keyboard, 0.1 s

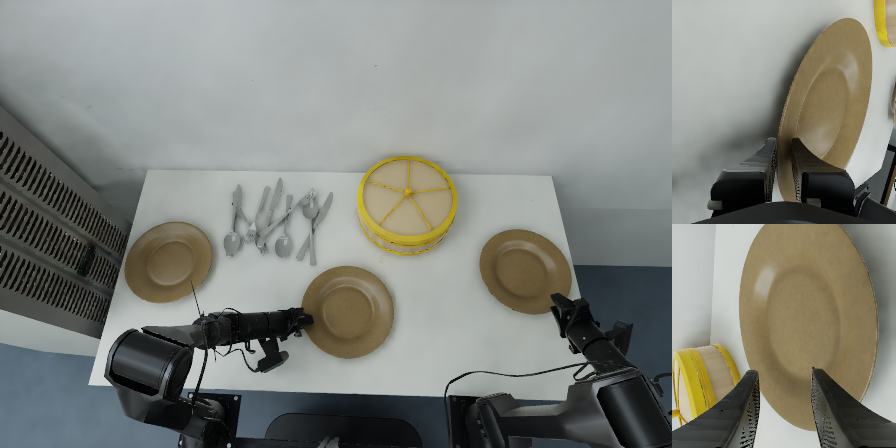R 486 895 221, -12 56 82, 20 82 -53, 28. L -91 961 199, 69 69 21, 66 -72 20, 13. Camera 990, -2 90 43, 100 2 0

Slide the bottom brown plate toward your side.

L> a2 s5 x6
